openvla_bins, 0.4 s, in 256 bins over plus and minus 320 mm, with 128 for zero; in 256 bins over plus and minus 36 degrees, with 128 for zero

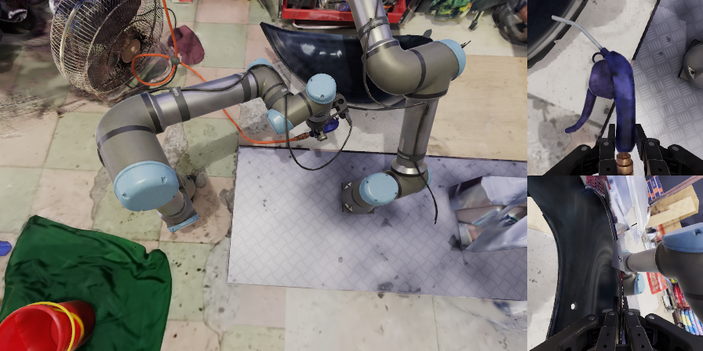R 415 -464 812, 34 91 25, -19 32 -93, 6. L 200 -168 894, 19 19 96, 35 91 -24, 28. Camera 1067, 0 -26 -96

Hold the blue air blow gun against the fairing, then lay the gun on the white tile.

156 122 136 119 131 113 0 128 128 128 128 128 128 0
